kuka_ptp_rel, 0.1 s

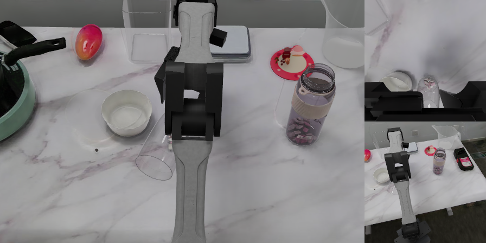R joints -20 138 131 -84 -6 20, 406 -117 78, 2 11 -99, -64 -76 -9, 74. Camera -285 103 941, 59 -19 -79, -31 -95 0

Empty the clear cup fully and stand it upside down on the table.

PTP_REL {A1 0.11, A2 1.38, A3 0.90, A4 -0.58, A5 0.46, A6 0.06}
